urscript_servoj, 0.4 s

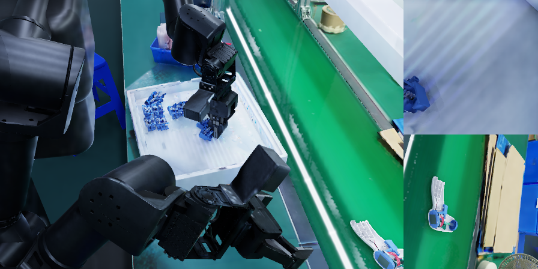R joints 21 -8 -24 -153 13 71 50, 367 -325 206, 81 22 -54, 27 -96 1, 107. L joints -65 41 -103 -123 -21 47 -72, 330 100 49, 1 0 -100, -77 64 -1, 0. Camera 161 -708 780, 11 73 -67, 99 -16 -1
servoj([0.3644, -0.1462, -0.4108, -2.6688, 0.2352, 1.2315, 0.8707]) # right
rq_move(0) # right
servoj([-1.1288, 0.7180, -1.8003, -2.1404, -0.3634, 0.8197, -1.2485]) # left
rq_move(255) # left

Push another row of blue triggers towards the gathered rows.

servoj([-1.0758, 0.8607, -1.8271, -2.2994, -0.4479, 0.8647, -1.2501]) # left
